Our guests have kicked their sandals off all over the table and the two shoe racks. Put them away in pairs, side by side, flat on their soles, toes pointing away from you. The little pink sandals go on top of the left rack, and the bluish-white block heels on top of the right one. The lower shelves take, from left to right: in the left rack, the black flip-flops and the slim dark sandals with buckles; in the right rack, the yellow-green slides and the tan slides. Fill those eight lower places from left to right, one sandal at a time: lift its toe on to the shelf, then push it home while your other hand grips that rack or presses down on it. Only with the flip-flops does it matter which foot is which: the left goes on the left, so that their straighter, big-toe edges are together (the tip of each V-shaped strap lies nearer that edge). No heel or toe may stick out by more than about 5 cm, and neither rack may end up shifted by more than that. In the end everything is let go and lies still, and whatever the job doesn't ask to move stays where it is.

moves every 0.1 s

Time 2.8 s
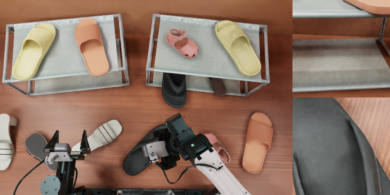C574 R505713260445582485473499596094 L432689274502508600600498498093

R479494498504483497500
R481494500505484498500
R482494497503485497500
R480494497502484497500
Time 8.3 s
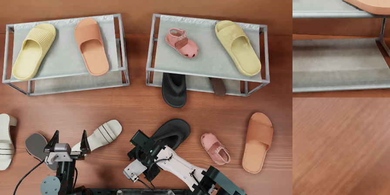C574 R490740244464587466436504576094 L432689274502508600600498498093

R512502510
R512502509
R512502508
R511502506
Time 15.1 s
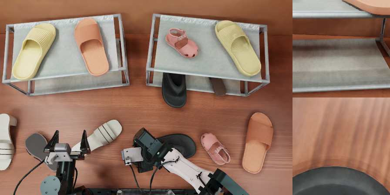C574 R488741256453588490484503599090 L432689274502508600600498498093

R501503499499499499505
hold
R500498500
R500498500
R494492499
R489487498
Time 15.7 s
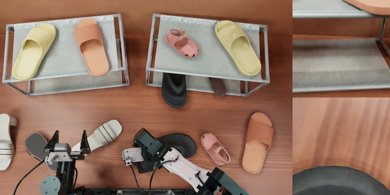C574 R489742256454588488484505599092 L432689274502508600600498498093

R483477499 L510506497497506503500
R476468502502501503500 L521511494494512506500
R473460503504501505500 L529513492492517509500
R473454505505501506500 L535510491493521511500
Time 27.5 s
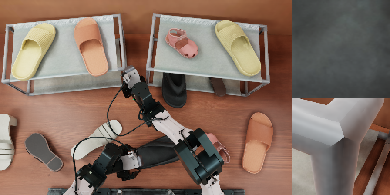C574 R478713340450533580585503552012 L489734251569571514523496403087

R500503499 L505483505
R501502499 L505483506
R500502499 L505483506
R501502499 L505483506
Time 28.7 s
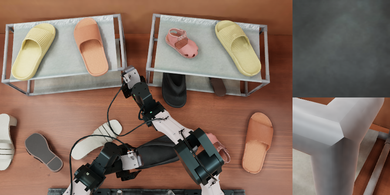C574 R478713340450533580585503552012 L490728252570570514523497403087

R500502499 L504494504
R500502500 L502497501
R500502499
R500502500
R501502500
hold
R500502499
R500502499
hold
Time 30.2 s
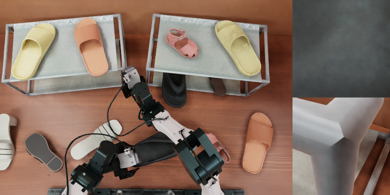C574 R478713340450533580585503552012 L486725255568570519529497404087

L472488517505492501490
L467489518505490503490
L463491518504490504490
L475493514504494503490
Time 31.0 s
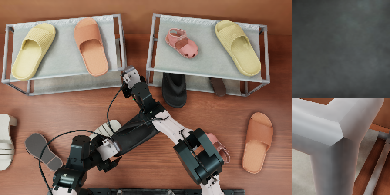C574 R478713340450533580585503552012 L466722264555575537553503415087

L469499512499490500490
L469501511498490499490
L471502511498490497490
L473502511498490496490
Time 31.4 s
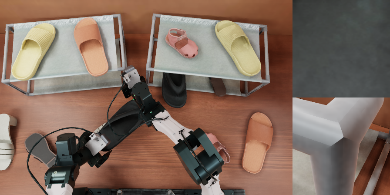C574 R478713340450533580585504552012 L454722269548576543566501425087

L474502509498490495490
L475500509499490494490
L477500509499491493490
L478500509500491492490
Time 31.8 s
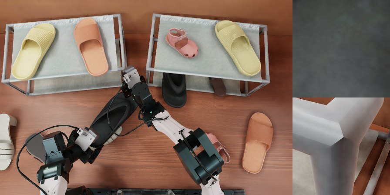C574 R478713340450533580585504552012 L445722272544576548577496436087

L478500509501491492490
L477499509502491492490
L476499509502491491490
L474499509503490491490
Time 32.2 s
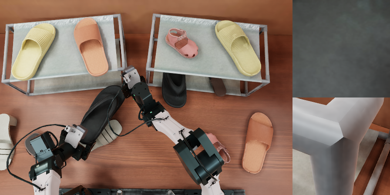C574 R478713340450533580585504552012 L435723275541574553584491447087

L472498509504489491490
L471498509504489491490
L471497510504489491490
L471496510503489492490
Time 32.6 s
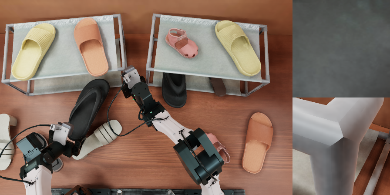C574 R478713340450533580585504552012 L424723278537571560591487460087

L471493511503489493490
L471492513502489494490
L468481522497488499490
L465471530492487504490
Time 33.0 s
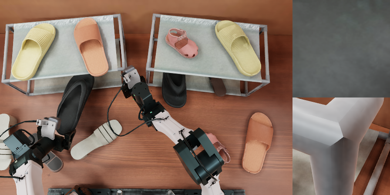C574 R478713340450533580585504552012 L414717284530571564595486471087

L463475522488487507490
L465488509487487508490
L465503494485487506490
L464508488485488505490
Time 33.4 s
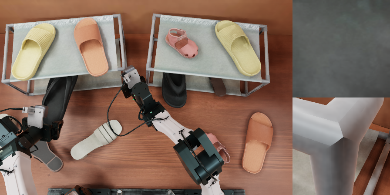C574 R478713340450533580585504552012 L404709289516580558598492484087

L464508487486489504490
L462508485488489504490
L466507485489490503490
L470507486490491502490
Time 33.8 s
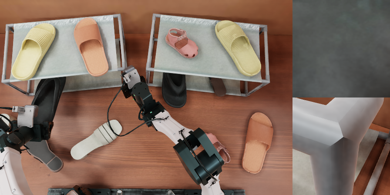C574 R478713340450533580585504552012 L394709286507587550600495495087

L474507488491492501490
L477507489491493500490
L480507491492493500490
L481506493493493500490
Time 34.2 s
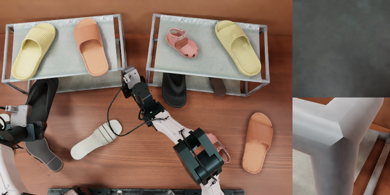C574 R478713340450533580585504552012 L388709284503590543600497500087

L484508497494493499490
L486511500495494499490
L490517504496495499490
L493521508497497499490
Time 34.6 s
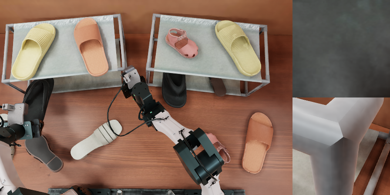C574 R478713340450533580585504552012 L384711286500591541600498505087

L494523513498498499490
L497524515497499498490
L499523514497499498490
L497520513
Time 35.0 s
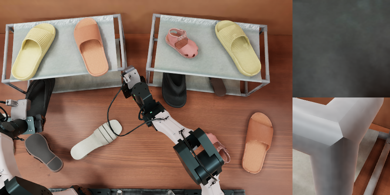C574 R478713340450533580585504552012 L384716291500592540600497506087

L497517513500499499490
L496516514501499499490
L497521521504499499490
L497526530506499499490
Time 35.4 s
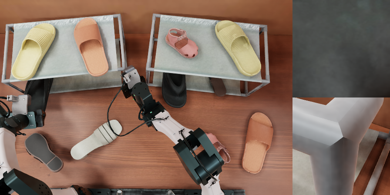C574 R478713340450533580585504552012 L381719298497589545600501506087

L500528528506499497490
L504531527505500495490
L503530530506500496490
L503529530506500496490
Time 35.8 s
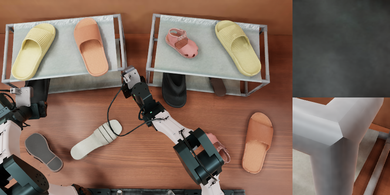C574 R478713340450533580585504552012 L380725310495584554600501506087

L504526528509500496490
L502522525513500497490
L505518514509500496490
L511526505504501493490
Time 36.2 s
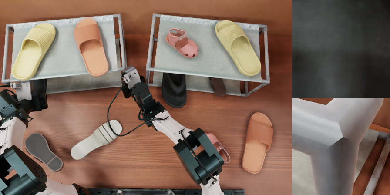C574 R478713340450533580585504552012 L377726320493574566600503507087

L511530505503501494490
L509529507503501495490
L510528503501501495490
L510526501500501495490
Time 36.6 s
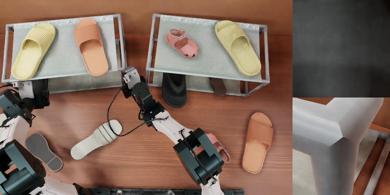C574 R478713340449533580585504552012 L377728324493570572600502507087

L509525500500501495490
L509524499499501495490
L509524498499501495490
L509523500500501496490
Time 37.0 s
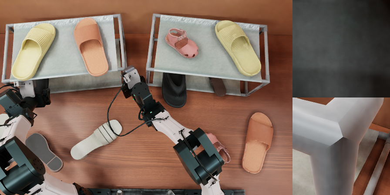C574 R478713340449533580585504552012 L377730326494567574600502507087

L508522499500501496490
L509522497498501496490
L510521495497502496490
L509520494497501496490
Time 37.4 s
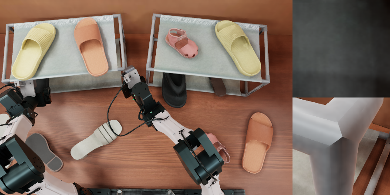C574 R478713340449532580585504552012 L377731328494566575600501507087

L508519494497501496490
L508519493497501497490
L508519494497501497490
L507517494498501497490
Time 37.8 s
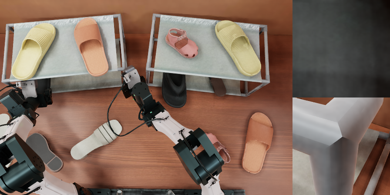C574 R478713340449532580585504552012 L379734327495567574600500507087

L505511496
L502504497
hold
hold
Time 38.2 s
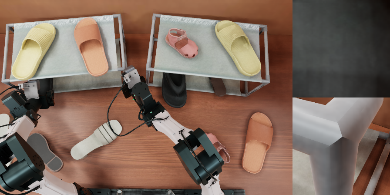C574 R478713340449532580585504552012 L380736326497568573600498506087

hold
hold
R500500500500500500534 L499499500500500500514
R500500500500500500534 L499499500500500500508
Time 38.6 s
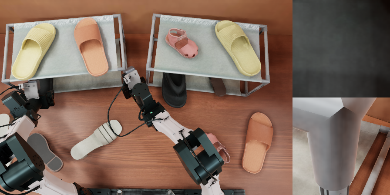C574 R479717339450537578585504552033 L380736326497568573600498506090

R499495502502500501522 L500499500500500500506
R496474507506500504500
R496469507507500504500
R496471507506500504500
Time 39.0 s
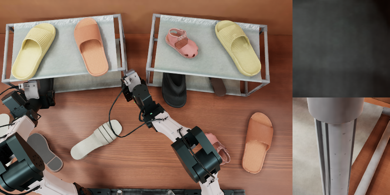C574 R479721338450539578585503553044 L380736326498568574600498505092

R496472506506500504500 L500498492
R496474506505500504500 L500496485
R501477498504500503500 L502492476
R506480491503500502500 L500482472
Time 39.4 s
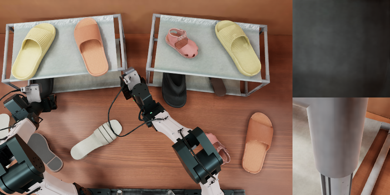C574 R479714340449534579585503553044 L382737321499569572600496506093

R512485482 L498475470502500503500
R517497474 L499474470502501503500
R519506472496502500500 L508475474501507502500
R520508472495503501500 L516476479501513501500
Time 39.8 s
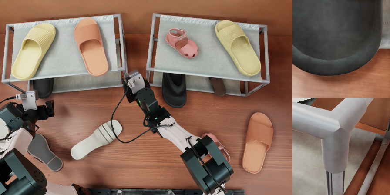C574 R483708334449531580585504553044 L383731312500570572600496504093

R520510475493507507500 L523476485502516502500
R520512477491511513500 L526475489504518502500
R521516478489514517500 L529476490504517502500
R523520478487516519500 L530477491504517502500
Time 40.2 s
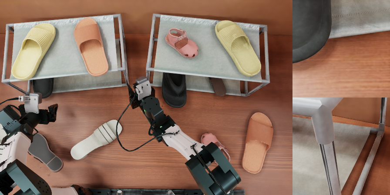C574 R488708327451527583587517546044 L391724308512569571599495489093

R525521479486517520491 L532478491504517502500
R527520479487517521491 L533478492504517501500
R527520479487517521500 L535479493504517501500
R528521479487517521500 L536479494504517501500
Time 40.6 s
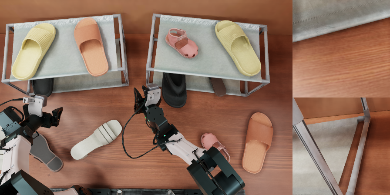C574 R494710321458525587587539530036 L400718305523568570597494475093

R528521479488517521500 L536479494504517501500
R529520479488518521500 L536479493504517501500
R529521478488518521500 L535478493504516501500
R529520478488518521500 L534477494505516502500
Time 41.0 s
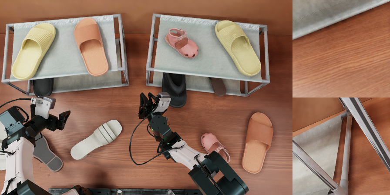C574 R501713315467524591580558514036 L410714302534567566592493460093

R530520479489518521500 L534476495505516502500
R530520479490518522500 L534476495505516501500
R531520478490518522500 L533475496506516501500
R531521477490517521500 L531473498507516502500
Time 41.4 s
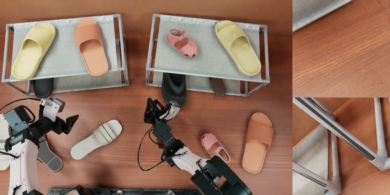C574 R508716310475525594566575497036 L421710298544567560585491447093

R531520478490518522500 L530470498507516502500
R531520478491518522500 L530470498507516502500
R531520477491518522500 L530470498508516501500
R532521477491518521500 L531471498508516501500
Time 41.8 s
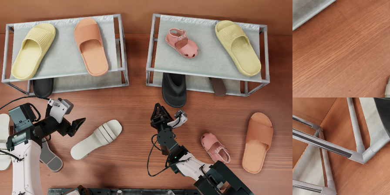C574 R514719304484526595546587484036 L431704296553566553576491435093

R531520477491518521500 L531471497508516501500
R532522476491518521500 L531471497508516501500
R531521477492517520500 L529472497508514501500
R529520479493515518500 L526474497507513500500
